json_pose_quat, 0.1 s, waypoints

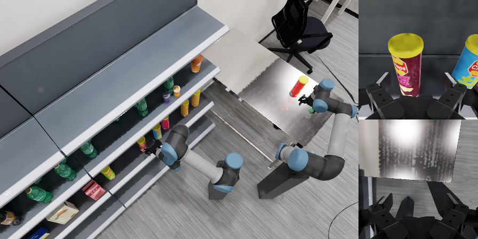R 326 -254 573, 1 -1 -100, -67 -74 0, 85. L 231 845 192, 63 59 -51, 69 -73 0, 85. Camera -520 608 2080, 46 0 -89, -1 -100 0
{"right": {"position": [0.326, -0.254, 0.573], "rotation": [0.005, 0.933, -0.359, 0.007], "gripper": 0.085}, "left": {"position": [0.231, 0.845, 0.192], "rotation": [0.182, -0.806, -0.321, -0.463], "gripper": 0.085}}

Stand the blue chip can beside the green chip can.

{"left": {"position": [0.275, 0.785, 0.198], "rotation": [0.186, -0.804, -0.319, -0.467]}}
